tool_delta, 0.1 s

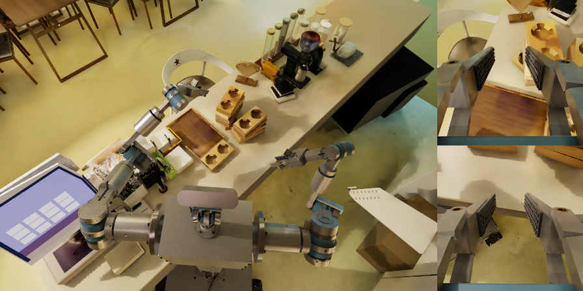R 304 1176 560, -40 87 30, 61 1 79, 39. L -67 1076 935, 35 70 62, 87 -1 -49, 41. Camera 1406, 1 87 48, 100 -2 0

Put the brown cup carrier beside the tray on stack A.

R500500500500500500502 L500498499500500500501
